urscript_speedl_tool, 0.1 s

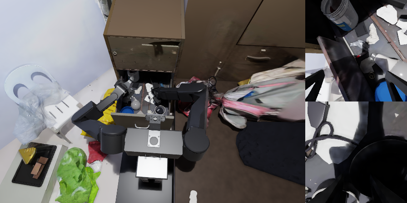R 66 1245 637, 0 100 -1, 80 1 60, 42. L -191 1072 664, 5 82 58, 76 34 -55, 99. Camera 1278, 1 89 46, 100 -1 0

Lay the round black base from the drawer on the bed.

speedl(in_tool([-0.001, -0.011, -0.014, 0.06, 0.07, -0.06]), a=5) # right
rq_move(255) # right
speedl(in_tool([0.000, 0.000, 0.000, 0.00, 0.00, 0.00]), a=5) # left
rq_move(3) # left
